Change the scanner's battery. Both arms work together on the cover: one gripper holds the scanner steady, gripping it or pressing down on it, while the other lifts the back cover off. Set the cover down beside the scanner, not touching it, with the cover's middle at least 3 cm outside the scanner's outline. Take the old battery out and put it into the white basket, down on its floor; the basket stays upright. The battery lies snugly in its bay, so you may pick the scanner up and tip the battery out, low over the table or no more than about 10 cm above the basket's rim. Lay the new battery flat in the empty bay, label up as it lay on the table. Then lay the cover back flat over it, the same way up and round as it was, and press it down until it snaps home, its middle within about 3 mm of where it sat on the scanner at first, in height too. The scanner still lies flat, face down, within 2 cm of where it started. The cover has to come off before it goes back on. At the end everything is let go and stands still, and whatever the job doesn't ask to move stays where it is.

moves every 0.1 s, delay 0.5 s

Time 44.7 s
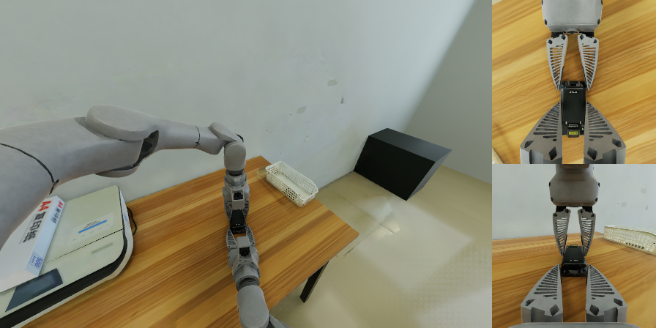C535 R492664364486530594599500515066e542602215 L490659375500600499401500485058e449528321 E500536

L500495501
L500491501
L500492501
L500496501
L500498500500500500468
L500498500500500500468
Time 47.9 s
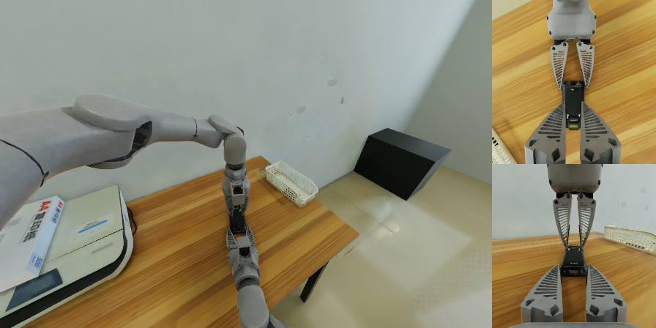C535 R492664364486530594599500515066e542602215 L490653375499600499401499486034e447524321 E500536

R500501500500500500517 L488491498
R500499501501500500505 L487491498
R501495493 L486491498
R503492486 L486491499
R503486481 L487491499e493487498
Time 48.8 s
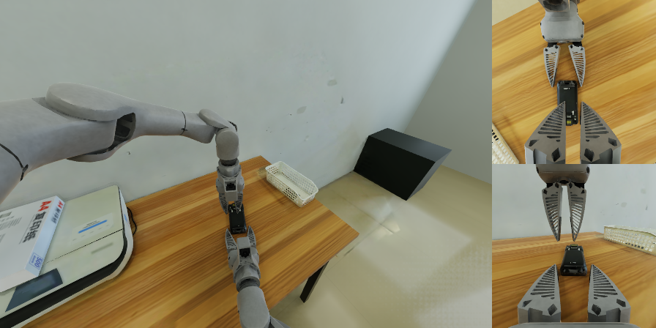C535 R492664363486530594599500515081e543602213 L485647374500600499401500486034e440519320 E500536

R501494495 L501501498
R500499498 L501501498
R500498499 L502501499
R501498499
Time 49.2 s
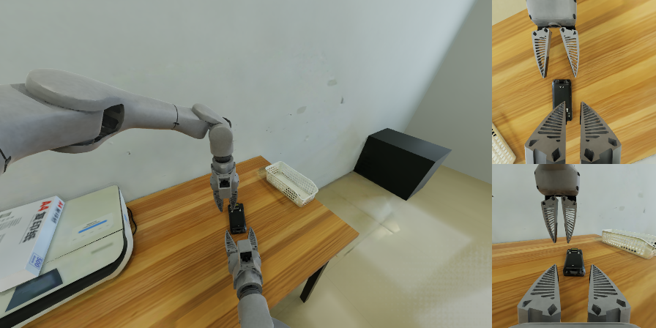C535 R493655356485530594599499516081e545600206 L480645374499600500401499485034e438516319 E500536

R501498499
hold
hold
hold
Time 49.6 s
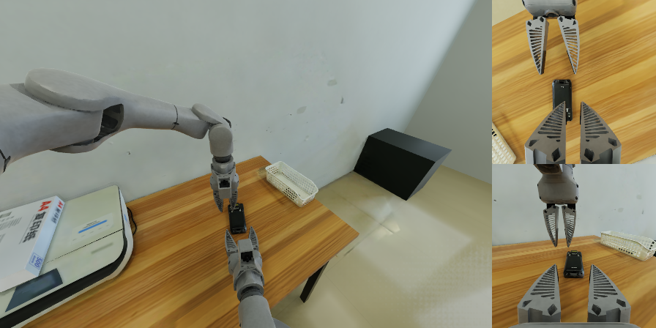C535 R493653355485530594599500515081e546598203 L480645374499600500401499486034e438515319 E500536

hold
hold
hold
hold
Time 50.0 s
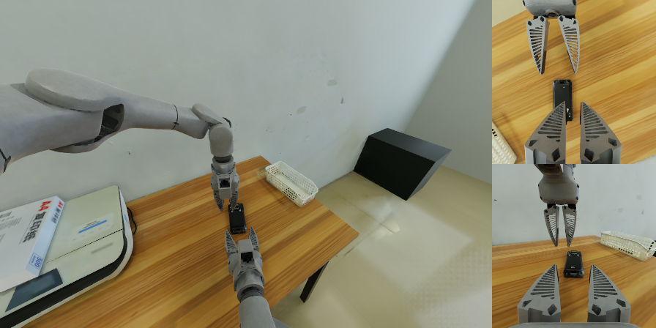C535 R493653354486530594599499515081e546598202 L481645374500600500401499486034e438515319 E500536

hold
hold
hold
hold
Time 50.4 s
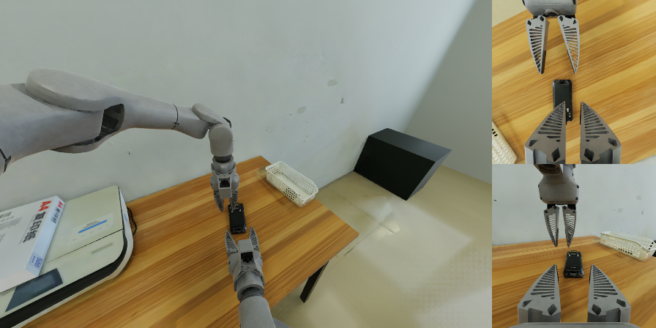C535 R493652354486530594599499515081e546598202 L481644374500600500401499486034e438515319 E500536

hold
hold
hold
hold
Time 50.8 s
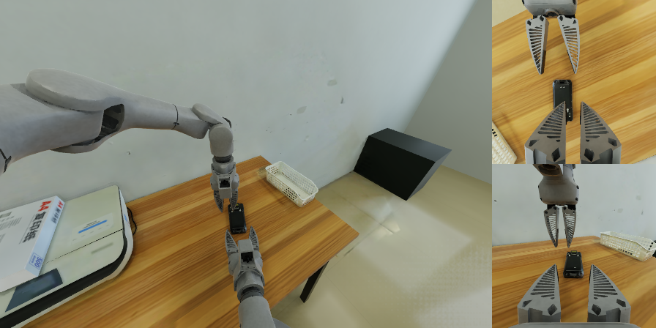C535 R493652354486530594599499515081e546598202 L481645374500600499401499486034e438516319 E500536

done
